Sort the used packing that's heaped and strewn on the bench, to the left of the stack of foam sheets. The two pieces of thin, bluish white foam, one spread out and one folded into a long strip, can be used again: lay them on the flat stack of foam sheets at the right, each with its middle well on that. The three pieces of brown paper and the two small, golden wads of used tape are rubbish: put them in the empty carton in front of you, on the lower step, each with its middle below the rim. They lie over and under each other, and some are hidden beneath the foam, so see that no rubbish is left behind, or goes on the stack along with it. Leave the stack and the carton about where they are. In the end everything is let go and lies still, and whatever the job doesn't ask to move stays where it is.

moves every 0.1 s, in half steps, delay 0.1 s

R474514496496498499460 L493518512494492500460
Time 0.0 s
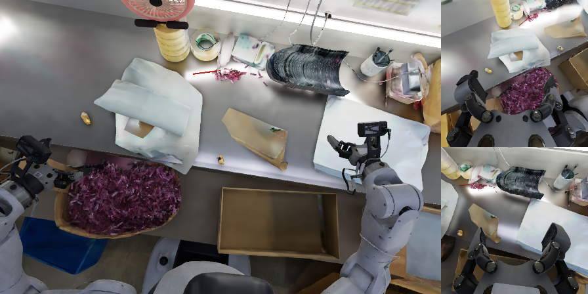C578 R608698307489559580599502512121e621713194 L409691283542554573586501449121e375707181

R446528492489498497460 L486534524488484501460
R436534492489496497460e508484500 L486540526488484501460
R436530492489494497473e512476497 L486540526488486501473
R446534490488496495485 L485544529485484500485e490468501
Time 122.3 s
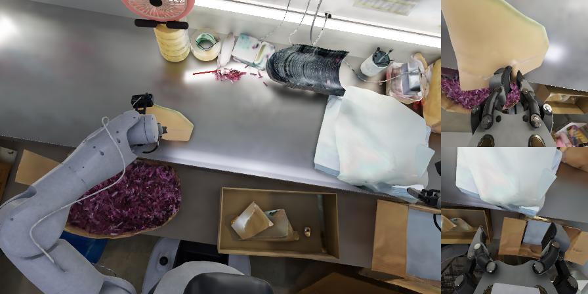C578 R674706264509591541599488505120e631669168 L457740310501597525599495515008e412643239

L562492454497508497493
L562496453497510497493
L561494457497508497493
L562494454497508497493
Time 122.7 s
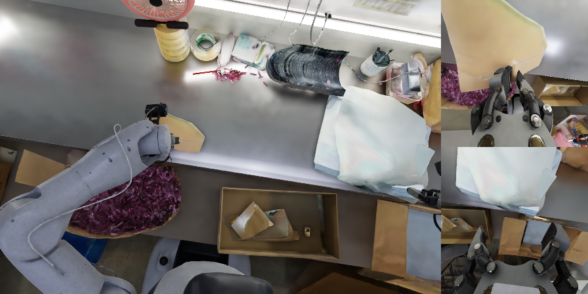C578 R674706264509591541599488505120e631669168 L469739301504598521599493510008e413641238

L560496455497508497493
L560498453495508495493
L560498453495508495493
L559498455497508497493e535480499
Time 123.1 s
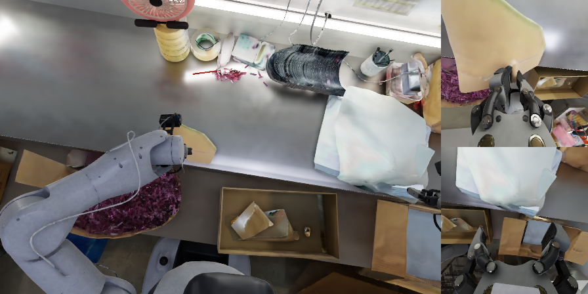C578 R674706264509591541599488505120e631669168 L480739292508598518599491506008e416640239

L560498453497508497493e541476497
L556496454498508499493
L559496455497508497493
L560498455497508497493
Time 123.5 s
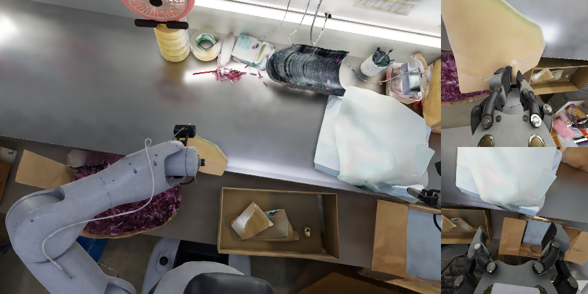C578 R674706264509591541599488505120e631669168 L492738282512598514599488502008e423637239

L559500451497508497493e543484499
L559498451497508497493e547480496
L556496454498508499493
L559498455497508497493
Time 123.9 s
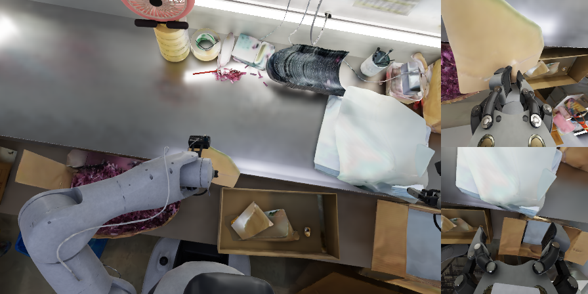C578 R674706264509591541599488505120e631669168 L503738273515598510599485498008e430635240

L558500454495508497493
L558500452495508497493e548488495
L560498453497508497493e551484491
L555498457499508498493
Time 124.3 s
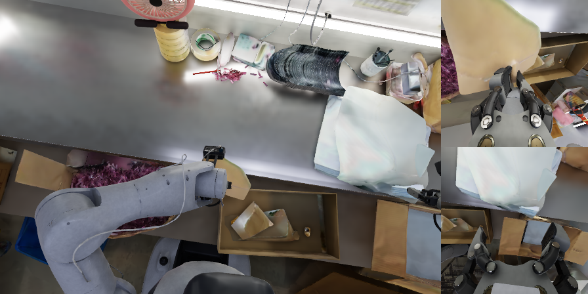C578 R674706264509591541599488505120e631669168 L515739263518598505598483494008e437634240

L559498455497508497493
L560498453497508495493
L558498454497508497493
L559498451497508497493e551494489
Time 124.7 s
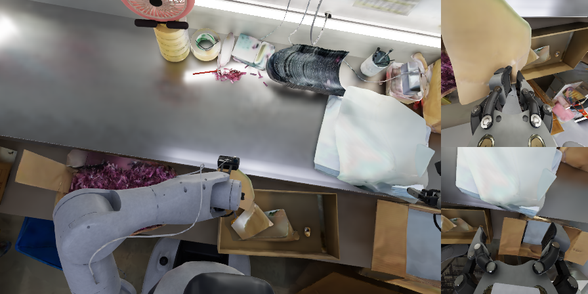C578 R674706264509591541599488505120e631669168 L526738254520598502597480490008e445634240

L559498451497508497493e552494486
L557498456497508497493
L559498455497508495493
L559500451497508495493
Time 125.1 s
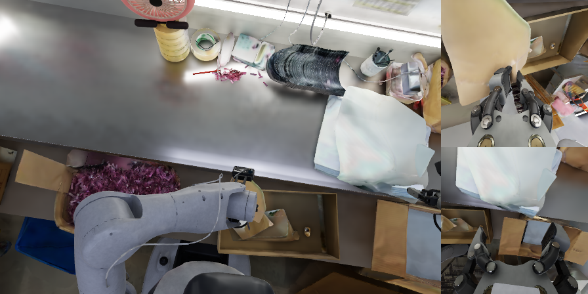C578 R674706264509591541599488505120e631669168 L537738245523597498596477486008e454634238

L559500449495508497493
L559502451495508497493e550506487
L559506451495508495493e550510487
L556506452497508497493
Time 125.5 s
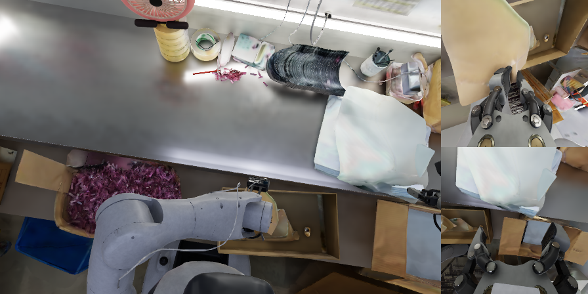C578 R674706264509591541599488505120e631669168 L548739235525597493595474482008e463636237

L553516451495508495493
L553528451495508495493
L548534454495508495493
L539546461499506498493e539550513
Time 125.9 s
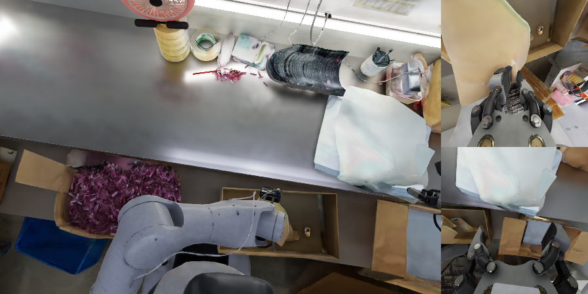C578 R674706264509591541599488505120e631669168 L559743226528595488593470478008e472641237

L531558467503502503493e540556512
L527560462503502505493
L521564470
L509570481503500503493e529560509
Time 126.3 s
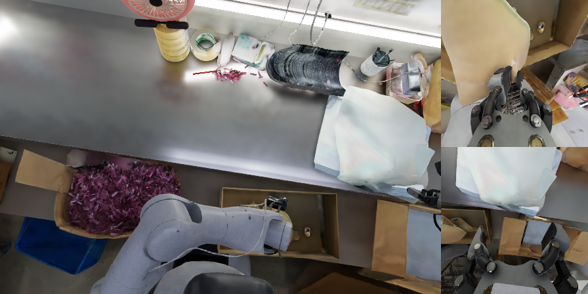C578 R674706264509591541599488505120e631669168 L565754220526596490593472476008e480650238

L505572486505500505493e523566515
L505570480503502503493
L502572483503502503493
L499566490503500503493e516562506
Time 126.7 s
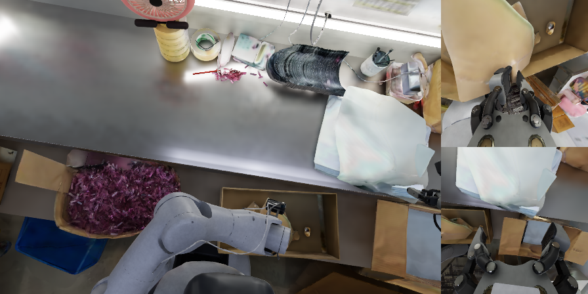C578 R674706264509591541599488505120e631669168 L566768218524597493594475475008e485661239

L500544492e505552511
L503534487501500502493
L503532495
L502532493
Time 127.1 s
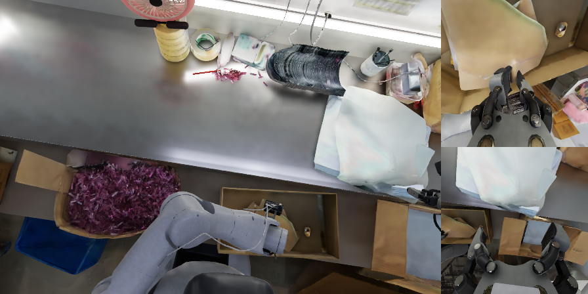C578 R674706264509591541599488505120e631669168 L566777217522597495594477474008e487670240

L500528494
L501522496501500502493
L501516496
L505512495
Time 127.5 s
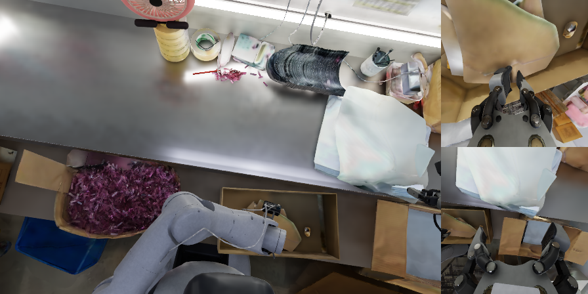C578 R674706264509591541599488505120e631669168 L565783217521598495594478474008e487676241

L505510495
L503508495502500501493
L501508496
L504508493
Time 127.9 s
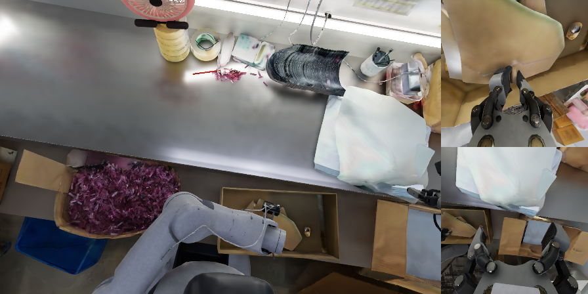C578 R674706264509591541599488505120e631669168 L565785217520598496594479474008e487680241

L503506497
L503502497
hold
hold
